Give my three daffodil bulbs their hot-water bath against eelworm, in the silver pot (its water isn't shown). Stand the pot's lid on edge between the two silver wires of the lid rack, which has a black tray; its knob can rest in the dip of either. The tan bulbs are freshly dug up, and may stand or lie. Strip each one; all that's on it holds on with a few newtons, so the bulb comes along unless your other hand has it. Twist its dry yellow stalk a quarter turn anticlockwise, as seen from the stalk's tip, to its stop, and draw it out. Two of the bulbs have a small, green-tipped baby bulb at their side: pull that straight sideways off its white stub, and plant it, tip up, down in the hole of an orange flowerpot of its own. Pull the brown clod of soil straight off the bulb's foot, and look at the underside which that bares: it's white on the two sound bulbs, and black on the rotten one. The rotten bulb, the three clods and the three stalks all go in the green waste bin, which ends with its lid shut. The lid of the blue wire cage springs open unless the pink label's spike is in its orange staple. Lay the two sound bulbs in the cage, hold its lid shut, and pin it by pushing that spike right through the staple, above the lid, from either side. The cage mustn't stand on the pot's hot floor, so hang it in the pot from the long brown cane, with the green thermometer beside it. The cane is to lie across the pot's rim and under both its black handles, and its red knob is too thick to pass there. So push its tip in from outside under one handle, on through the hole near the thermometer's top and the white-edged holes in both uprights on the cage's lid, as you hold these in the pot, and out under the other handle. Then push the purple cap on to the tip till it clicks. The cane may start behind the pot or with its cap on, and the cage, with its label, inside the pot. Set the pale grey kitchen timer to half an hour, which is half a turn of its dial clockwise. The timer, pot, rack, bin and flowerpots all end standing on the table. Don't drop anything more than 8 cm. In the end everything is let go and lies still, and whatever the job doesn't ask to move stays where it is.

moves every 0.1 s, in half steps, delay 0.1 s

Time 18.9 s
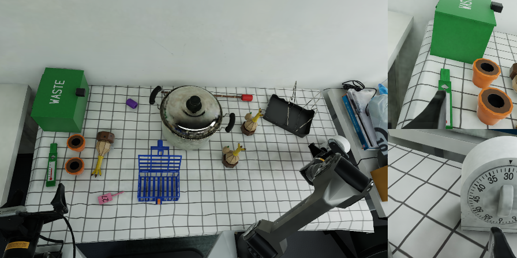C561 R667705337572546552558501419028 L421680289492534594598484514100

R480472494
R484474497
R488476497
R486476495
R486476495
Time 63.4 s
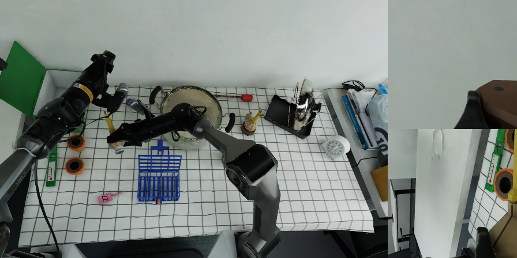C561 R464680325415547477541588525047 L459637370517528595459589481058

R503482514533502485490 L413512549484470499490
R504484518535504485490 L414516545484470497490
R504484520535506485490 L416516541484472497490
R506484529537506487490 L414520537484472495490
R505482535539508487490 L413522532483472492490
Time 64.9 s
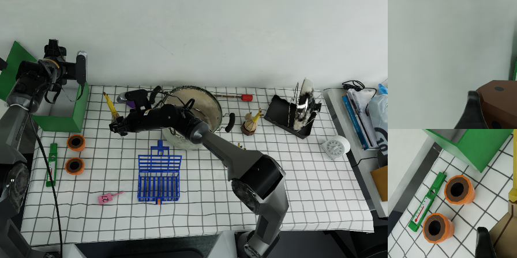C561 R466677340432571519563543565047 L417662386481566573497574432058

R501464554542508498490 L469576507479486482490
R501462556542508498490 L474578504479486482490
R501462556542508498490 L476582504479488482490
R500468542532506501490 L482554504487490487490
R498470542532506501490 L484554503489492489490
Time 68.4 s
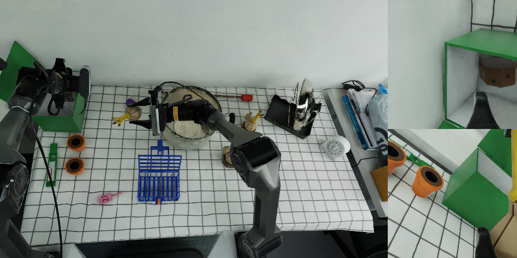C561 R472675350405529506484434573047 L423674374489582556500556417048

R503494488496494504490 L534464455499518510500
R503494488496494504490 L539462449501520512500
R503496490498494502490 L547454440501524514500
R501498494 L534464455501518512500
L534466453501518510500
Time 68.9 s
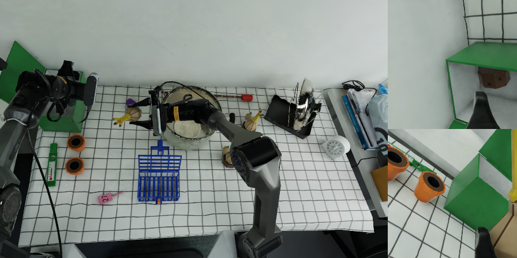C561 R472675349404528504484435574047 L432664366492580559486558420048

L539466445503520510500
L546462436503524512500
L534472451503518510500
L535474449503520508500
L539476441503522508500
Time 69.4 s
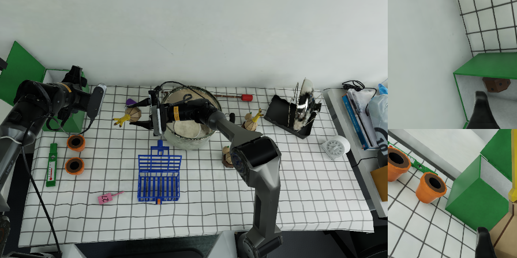C561 R472674349404528503483435574047 L440657357497578563473560425048

L550472434503528508500
L538478451503520506500
L541484449504522504500
L547488440504524500500
L558484431504530500500
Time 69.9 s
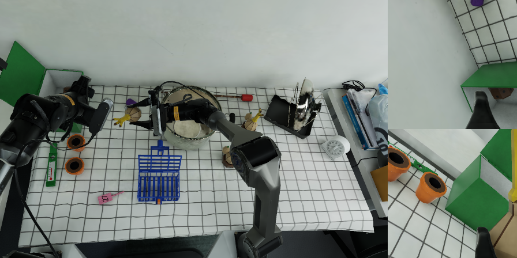C561 R472674349404528503483435574047 L448652347504575566460561432048

L544486452504522500500
L544490458504520496500
L542498458504520496500
L546498456505520494500
L542496462505518494500
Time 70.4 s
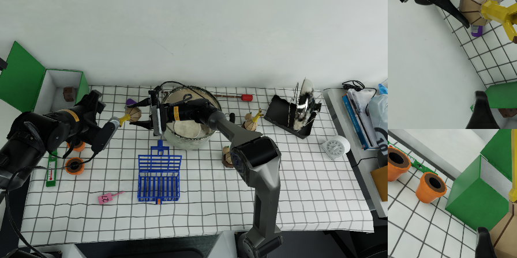C561 R472674349404528503483435574047 L458650337515573566451564441048

L535496469504514496500
L528498474504512496500
L524498478502510496500
L522498482502510496500
L520498482502508496500
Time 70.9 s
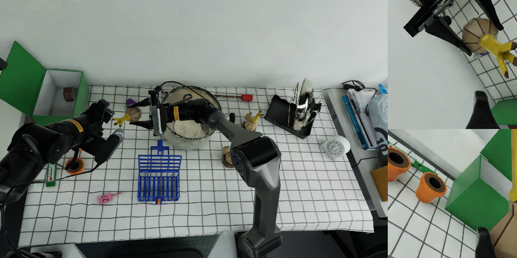C561 R472674349404528503483435574047 L464649332523571566448566447048

L520500482502508496500
L520500482502508496500
L515500485502508498500
L511498489
L507498493
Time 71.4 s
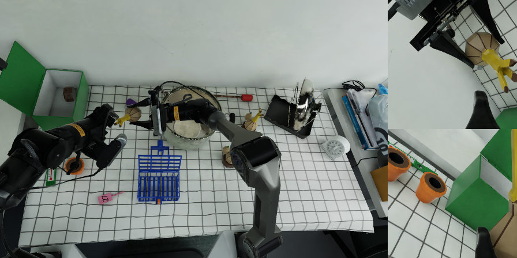C561 R472674349404528503483435574047 L467649330527570566447568450048

L505498492
L505498492
L505500492
L505500494
hold
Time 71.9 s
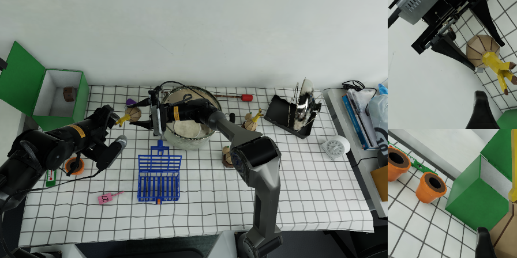C561 R472674349404528503483435574047 L467649329528570566446568451048

hold
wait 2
L503510508
L507518517502500498500
L511532531504500498500
L516548542504500500500
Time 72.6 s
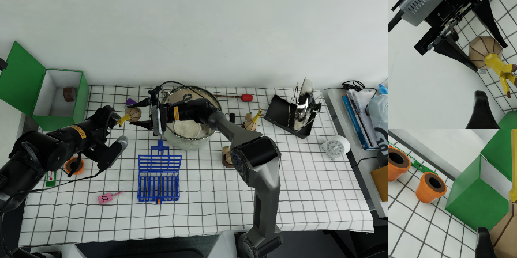C561 R472674349404528503483435574047 L468650330529568568447570452048

L518556548504500500500
L518558548506500501500
L516552544506502501500
L515544537
L512534527504502500500
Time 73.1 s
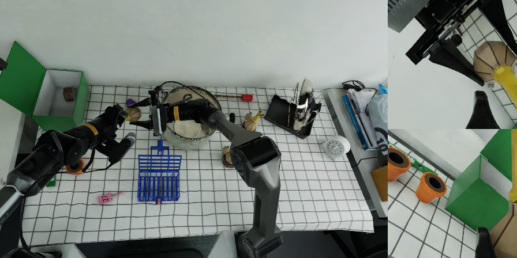C561 R472674349404528503483435574047 L471659338529565570447572455048

L506526521
L503518512
L501514508
L500512504
L500512504
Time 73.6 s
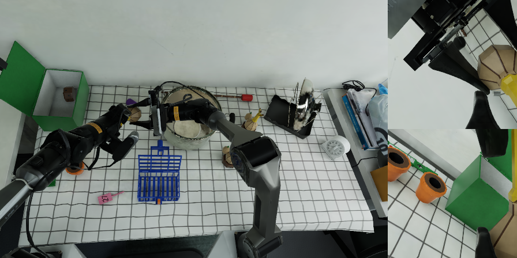C561 R472674349404528503483435574047 L473661341530563571448574457048

L500512504498500502460
L498512504498500502460
L498510502498500502467
L500504502498500502485
L500502502500500500486
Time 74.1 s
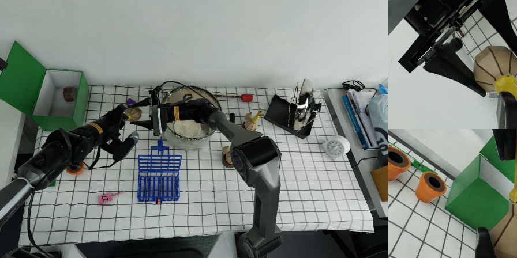C561 R472675349404528503483435574047 L473663341530564571447573457014

L500502502500498500486
hold
L500500502486476475490
L500500500474452450490
L498500500466436429490
L500500500463428422490
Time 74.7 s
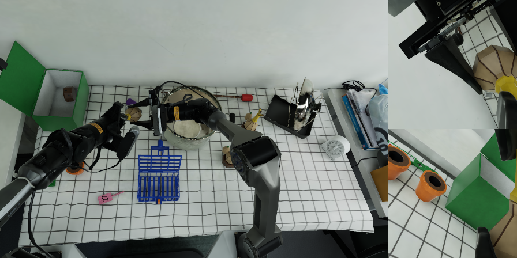C561 R472675349404528503483435574047 L472663341529565570474576440014

L500500500461428420490
L498500500461424418490
L500500500461426420490
L500500500461426420490
L500500498463426420490
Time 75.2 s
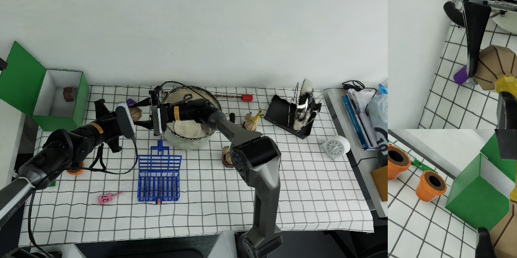C561 R472675349404529503483435574047 L469664341529568568543554427014

L500500498463428420490
L500502498475452448490
L500500498486476473490
L500500498502504504490
L500500498510520523490
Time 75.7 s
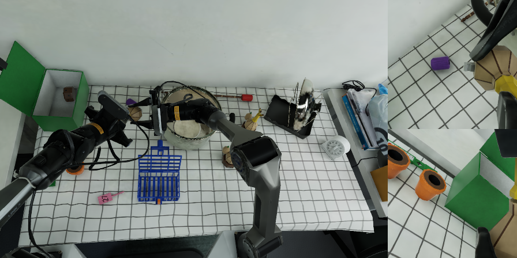C561 R473675350404529504483435574047 L469666340531569566580519443013

L496496496510518523490
L493490491509510517490
L491480485505502508490
L488468479505498507490
L486460475506494505490
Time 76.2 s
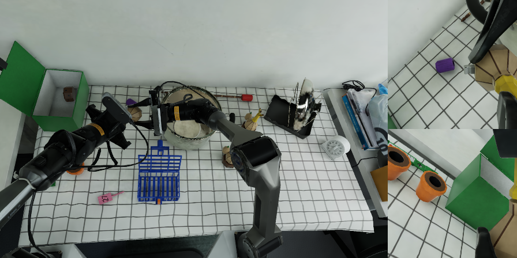C561 R472675349404528503483435574047 L469665340529569567573529439013

R504502504 L484454473508494505490
R504502504 L482452472506496503490
R502504504 L480452472506496501490
R502506502 L484458475
R502504502 L486464479
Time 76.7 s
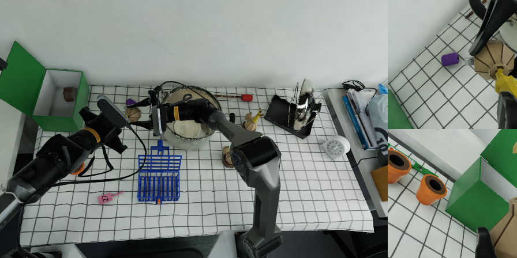C561 R472674348404528502483435574047 L466659334525569568574532441013

R502504502 L491476485
R502504502 L495482490
R502504502 L497486494
L497486494
L497486494
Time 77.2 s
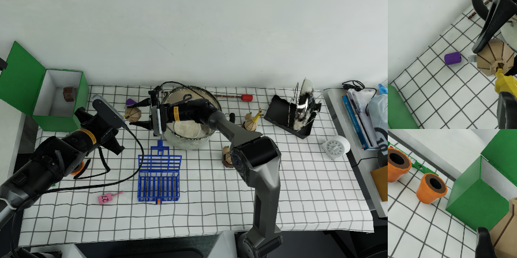C561 R472674349404528503483435574047 L465657333525568569575532442013

L497486494
L498490496
L500494498
hold
hold
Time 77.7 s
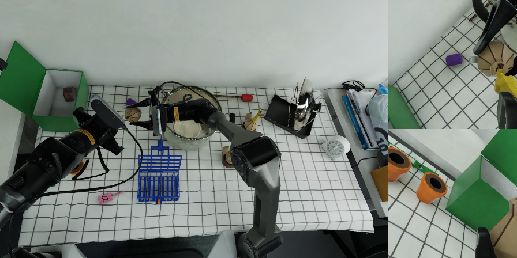C561 R472675349404528503483435574047 L465655332525567570575533442013

hold
R498484502495508506490 L483506515499496506490
R496468504491514509490 L463514531499492514490
R493448505491522513490 L446524545498488520490
R493434507488526517490 L435534556498484526490
R491432507488526517490 L433538558498484526490
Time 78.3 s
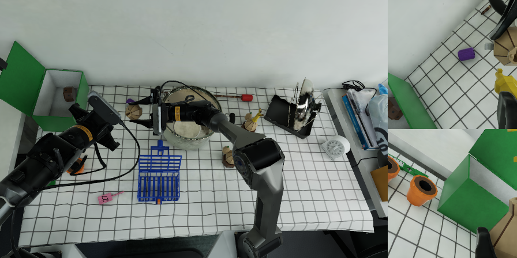C561 R473671350404525510492437577047 L459656336517568571574538445013

R495432510486526517490 L431536558498484526490
R497434512486526517490 L429536558496484526490
R501434512486526519490 L427536558496486528490
R499452508491518513490 L448528542496490520490
R501452508491518513490 L448528540496490520490
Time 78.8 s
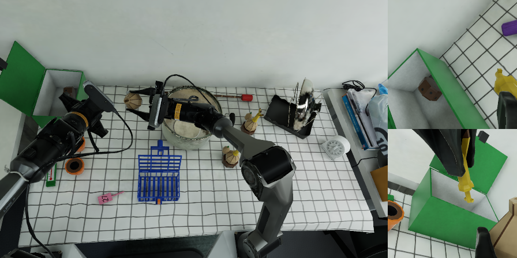C561 R473658353405516527513442581047 L446662347498571571571551451013

R505448508489522515490 L442530543496490522490
R507440511486524517490 L427534552496488526490
R503454506491518513490 L445528537496492520490
R505454507489518513490 L445528535496492520490
R509454507487520513490 L438530541496492522490
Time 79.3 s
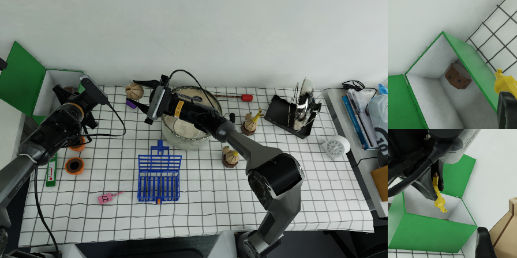C561 R475649356409511540529449581047 L436666355484570569565560454013

R513446509486522517490 L426534548496490526490
R509458507491516513490 L443528535496492520490
R511460507489516513490 L443528533496494522490
R513460507487518515490 L436530539494494524490
R517454508482520517490 L424534545494494528490
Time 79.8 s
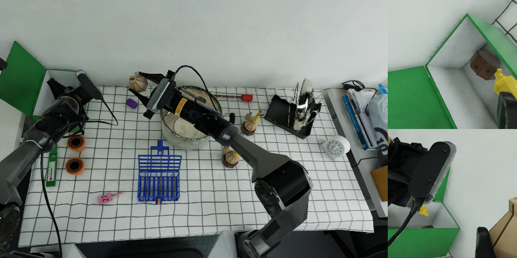C561 R479642358415508552544457579047 L425670362471568568557569456013

R512462503487514513490 L443528531494494520490
R514464503485514515490 L441530531494494520490
R516464503482518517490 L437532537494494524490
R518462506480518516490 L430534538494494526490
R524460506476522520490 L429538536494492526490
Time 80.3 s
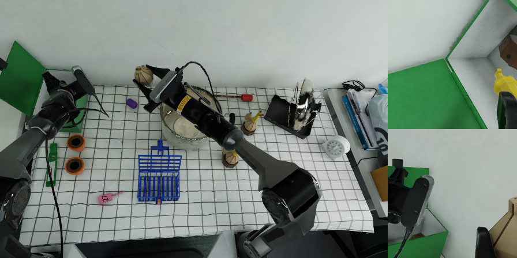C561 R483636360422507562558470576047 L415675370460564566547576455013

R528458506472524522490 L431538536494492524490
R528460504468524525490 L439534531494492520490
R528462504466524525490 L448532525494492518490
R522468502463520527490 L460528517495492512490
R518474500462520527490 L467528511495494510490
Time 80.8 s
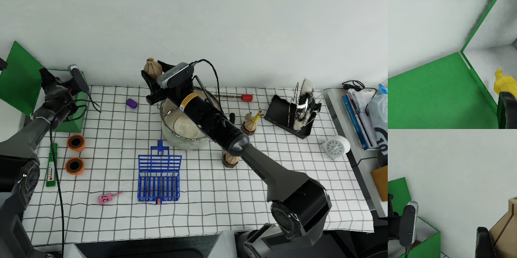C561 R490631362434513574574494567047 L405681377450559563537580454013

R512480497462516527490 L476528504497494506490
R508486495462514525490 L480528502498496504490
R503490494462512523490 L484532499
R497494492460512523490 L486536497
R489498489458510524490 L488544497
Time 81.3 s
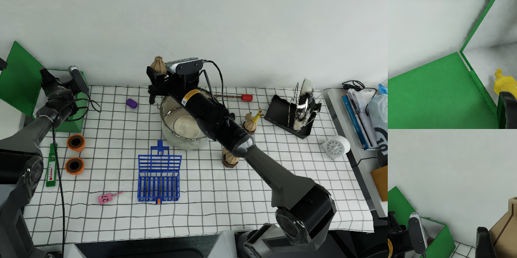C561 R494632362441526576580524554047 L403684379447558562535582454013

R483502488458510524490 L488552495
R475510490460506521490 L490560495
R469518491458504518490 L492566497
R461528493454502520490 L492562497
R455534490454502518490 L492556495
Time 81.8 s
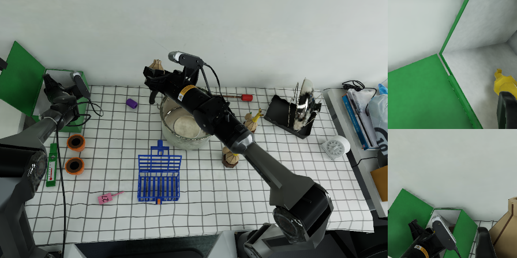C561 R491635360441540570578551536047 L402692379447558562535582454013

R449538489454500518490 L492540495496498500522
R445540491454500518490 L492528495496498500522
R436544492454500518490 L495520493496498500516
R432546492452500518490 L495516493
R426552492454498516490 L494518495
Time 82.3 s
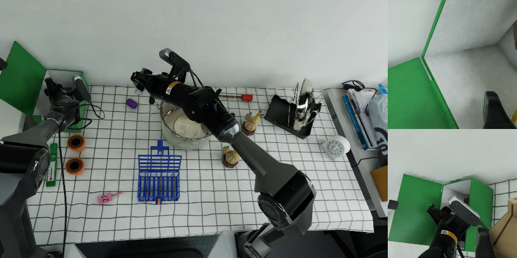C561 R482644357437554555571568515047 L402696379447558562536581454034

R424556491454498516490 L494516495
R444538493469498511490 L494512495
R444540493471500511490 L494492495
R440544495469500511490 L494476495
R440542495471500511490 L496470496
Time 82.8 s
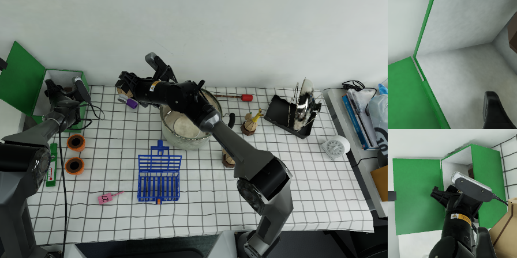C561 R469655356431562539565576493047 L402698378446559560535581452034

R438552493469498509490 L498454498
R436556492469498509490 L498442500
R434558492469498509490 L498436502
R435562490469498509490 L498438502
R437566488471500508490 L496442502
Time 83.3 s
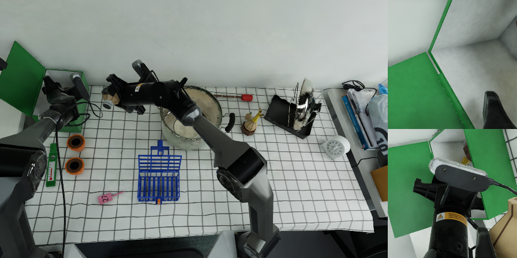C561 R459666355428565526561576478047 L402692378447560560535580451034

R437568486471500508490 L496446500
R453548488479500506490 L496456500
R453548486479500506490 L498460498504500496516
R451552486479500506490 L500462496505504494516
R445562485477500508490 L500460496505506492508
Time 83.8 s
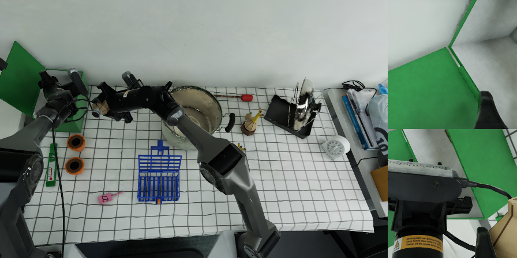C561 R449679353426566515558573464047 L402686377447560560536580451045

R457548484482498504490 L502468496505504494500
R461548483484498505490 L509470493505510492500
R461546483484500505490 L509466487505514488500
R469532487488500505490 L510458479509520485500
R479518488492500503490 L510450473514522483500
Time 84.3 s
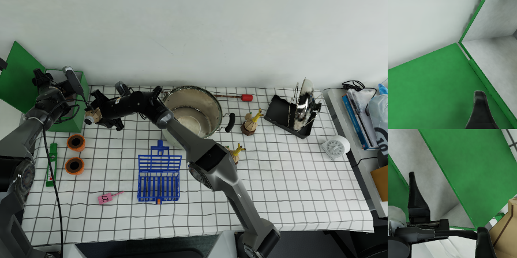C561 R442690350424565508556570455047 L401681375453561564537579451049

R489504493 L518452457516528481500
R490494495 L525456446518532479500
R492494495 L536472435516534477500
R492498495 L544484432516532475500
R492500495 L543488442514526479500
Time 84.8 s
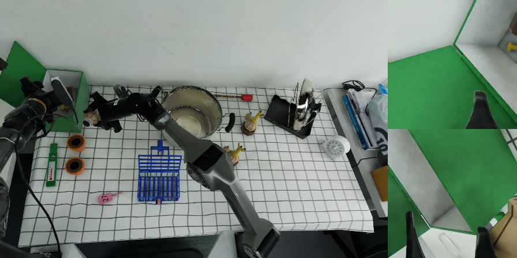C561 R441692350424565506555569453047 L405676363478561576539577450049

R494500495 L547492444514524479500
R498502496 L549494442516522479500
L554498438516522477500
L556496439518520476500
L558492439518518474500
